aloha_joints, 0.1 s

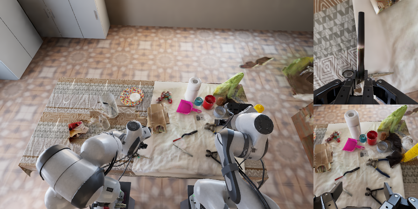R joints -5 -63 -7 -161 -2 125 -8, 346 -358 384, 47 0 -88, -2 -100 -2, 88. L joints -9 -14 -24 -169 -12 156 -4, 290 139 75, 1 0 -100, -32 -95 -1, 18. Camera -101 3 1229, 54 2 -84, 5 -100 1
[-0.156, -0.244, -0.425, -2.945, -0.210, 2.721, -0.061, 0.21, -0.088, -1.106, -0.121, -2.806, -0.030, 2.178, -0.140, 1.00]

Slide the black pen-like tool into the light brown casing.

[-0.157, -0.189, -0.509, -2.880, -0.209, 2.699, -0.269, 0.00, -0.088, -1.106, -0.121, -2.806, -0.030, 2.178, -0.140, 1.00]
